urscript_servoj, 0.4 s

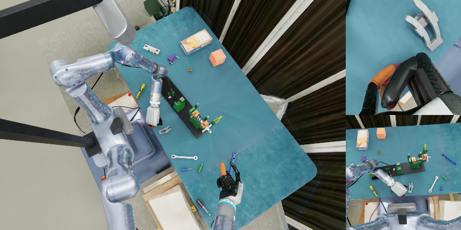R joints -15 -27 82 -90 -21 -46 -312, 361 -355 362, 60 78 14, 59 -33 -74, 67, tips -43 82 126, -59 138 143, -43 77 79, -57 76 66, -73 78 56. L joints -80 -104 14 -43 151 76 4, 219 7 14, 3 -1 -100, -79 -61 -2, 31, tips 14 93 121, 35 126 142, 30 83 80, 44 81 69, 59 84 56. Camera 197 -224 1051, 12 20 -97, 87 -50 0
servoj([-0.2659, -0.4754, 1.4374, -1.5795, -0.3652, -0.8049, -5.4512]) # right
rq_move(85) # right
set_thumb([-0.043, 0.082, 0.126]) # right
set_index([-0.059, 0.138, 0.143]) # right
set_middle([-0.043, 0.077, 0.079]) # right
set_ring([-0.057, 0.076, 0.066]) # right
set_little([-0.073, 0.078, 0.056]) # right
servoj([-1.4017, -1.8101, 0.2471, -0.7577, 2.6320, 1.3246, 0.0694]) # left
rq_move(177) # left
set_thumb([0.014, 0.093, 0.121]) # left
set_index([0.035, 0.126, 0.142]) # left
set_middle([0.030, 0.083, 0.080]) # left
set_ring([0.044, 0.081, 0.069]) # left
set_little([0.059, 0.084, 0.056]) # left

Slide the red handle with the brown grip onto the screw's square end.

rq_move(73) # right
set_thumb([-0.043, 0.083, 0.126]) # right
servoj([-1.3979, -1.8161, 0.2479, -0.7495, 2.6326, 1.3272, 0.0688]) # left
rq_move(255) # left
set_thumb([0.013, 0.094, 0.119]) # left
set_index([0.035, 0.121, 0.141]) # left
